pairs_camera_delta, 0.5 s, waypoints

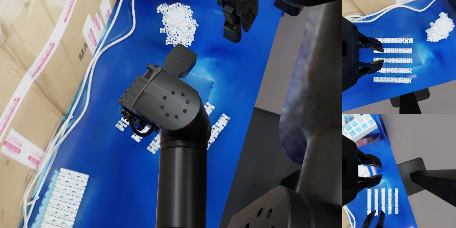R 149 -173 926, 14 39 91, -60 76 -23, 25. L -33 24 979, 5 23 97, 80 58 -18, 30. Camera 987, 0 -29 -96

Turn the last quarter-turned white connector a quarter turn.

R: position x=+0 y=+0 z=+0 grip=+1 | L: position x=+21 y=+7 z=-1 rotation rx=+4.1 ry=+3.3 rz=-0.8 grip=+1
